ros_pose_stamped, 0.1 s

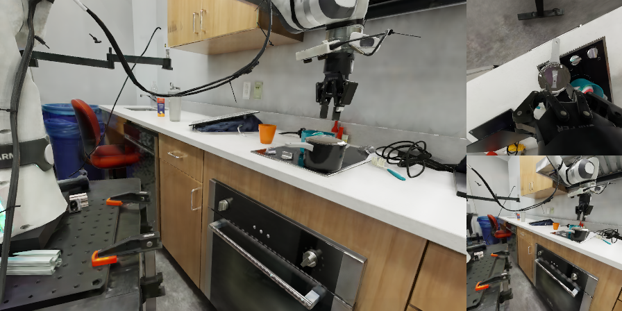R 710 38 153, 0 0 -100, 10 100 0, 50. Camera 209 -476 201, 37 89 -26, 93 -36 6
pose: {position: {x: 0.7098, y: 0.0377, z: 0.1535}, orientation: {x: -0.048, y: -0.999, z: 0.002, w: 0.002}}
gripper: {position: 0.0499}

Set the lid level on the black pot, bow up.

finished: true
